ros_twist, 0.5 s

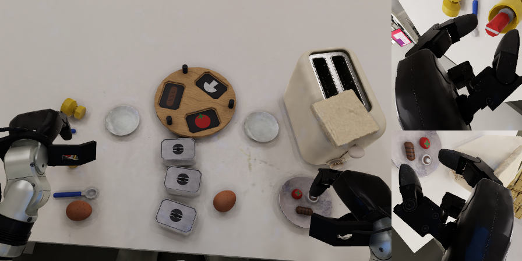R 192 -230 113, -5 27 -96, 98 18 0, 40, tips 4 61 132, 1 110 128, -40 44 61. L 291 286 89, -2 -5 -100, -100 -9 2, 38, tips -4 -64 131, -5 -109 135, -41 -42 56. Camera 50 -8 677, 45 3 -89, 6 -100 0

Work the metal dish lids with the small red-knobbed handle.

right_twist: {linear: {x: 0.000, y: -0.001, z: 0.001}, angular: {x: 0.00, y: 0.00, z: 0.00}}
right_gripper: {position: 0.036}
right_thumb: {thumb_x: 0.000, thumb_y: 0.000, thumb_z: 0.000}
right_index: {index_x: 0.000, index_y: 0.000, index_z: 0.000}
right_middle: {middle_x: 0.000, middle_y: 0.000, middle_z: 0.000}
left_twist: {linear: {x: -0.001, y: 0.000, z: -0.001}, angular: {x: 0.01, y: 0.01, z: -0.01}}
left_gripper: {position: 0.034}
left_thumb: {thumb_x: 0.000, thumb_y: 0.000, thumb_z: 0.000}
left_index: {index_x: 0.000, index_y: 0.000, index_z: 0.000}
left_middle: {middle_x: 0.000, middle_y: 0.000, middle_z: 0.000}
